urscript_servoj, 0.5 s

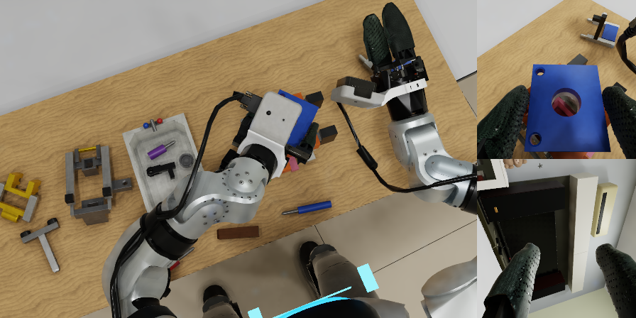R joints -16 -64 34 -31 -14 51 -31, 362 -237 256, 95 -8 30, -30 -7 95, 48. L joints -67 25 -44 -9 -96 61 46, 308 -91 159, 53 -62 -58, -76 -65 0, 62. Camera 85 78 951, 24 -10 -97, -38 -92 0
servoj([-0.2776, -1.1211, 0.5873, -0.5421, -0.2391, 0.8890, -0.5432]) # right
rq_move(88) # right
servoj([-1.1730, 0.4366, -0.7760, -0.1553, -1.6759, 1.0620, 0.8015]) # left
rq_move(42) # left

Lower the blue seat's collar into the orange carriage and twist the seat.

servoj([-0.1647, -1.0771, 0.2677, -0.6515, 0.0864, 0.9727, -0.3698]) # right
servoj([-1.1455, 0.3957, -0.7329, -0.1538, -1.6559, 1.1080, 0.8275]) # left
rq_move(182) # left
